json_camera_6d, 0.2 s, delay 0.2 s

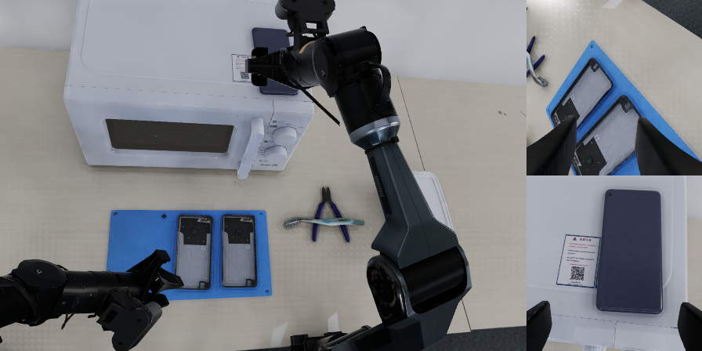R 35 -175 688, -28 -18 94, 96 -4 27, 89. L -160 197 704, 58 22 79, -62 75 25, 41. Camera 867, 21 -42 -88
{"right": {"position": [0.035, -0.175, 0.688], "rotation": [0.010, -0.983, -0.185, 0.961, -0.042, 0.273], "gripper": 0.089}, "left": {"position": [-0.160, 0.197, 0.704], "rotation": [0.530, 0.630, -0.568, -0.619, 0.745, 0.248], "gripper": 0.041}}

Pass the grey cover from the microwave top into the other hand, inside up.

{"right": {"position": [0.046, -0.188, 0.692], "rotation": [0.036, -0.978, -0.204, 0.964, -0.020, 0.265], "gripper": 0.089}, "left": {"position": [-0.160, 0.197, 0.704], "rotation": [0.531, 0.629, -0.568, -0.619, 0.745, 0.248], "gripper": 0.042}}
